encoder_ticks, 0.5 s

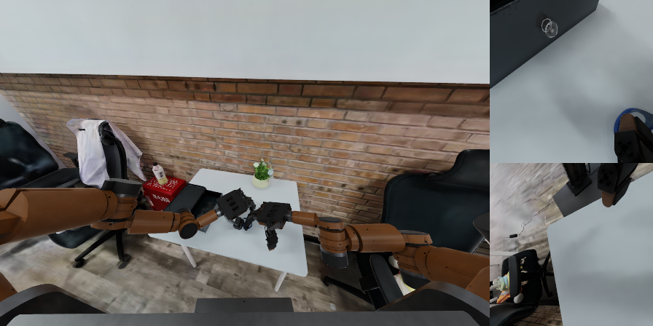R joints 125 -74 22 95 -11 -41 -118, 432 -105 46, -43 -10 -90, -86 -26 44, 131, tips -94 -52 164, -166 -192 134, -142 -214 126, -37 -90 44, -19 -109 34. L joints -136 -82 -8 46 -79 37 -148, 572 1 20, 11 -9 -99, 93 -33 13, 75, tips -95 73 149, -122 149 154, -97 167 151, -37 90 43, -19 109 35. Torso joints 503. Base. Camera 91 0 720, 82 -1 -57, -1 -100 0
3468,1204,2298,3132,1923,1586,700,131,-94,-52,164,-166,-192,134,-142,-214,126,-37,-90,44,-19,-109,34,500,1120,1962,2574,1153,2469,361,75,-95,73,149,-122,149,154,-97,167,151,-37,90,43,-19,109,35,503,0,0,2048

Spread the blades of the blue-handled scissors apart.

3466,1221,2299,3139,1931,1602,695,131,-94,-52,164,-167,-193,133,-142,-214,126,-37,-90,43,-19,-109,34,500,1120,1962,2574,1153,2469,361,75,-95,73,149,-122,149,154,-97,167,151,-37,90,43,-18,109,35,503,0,0,2048
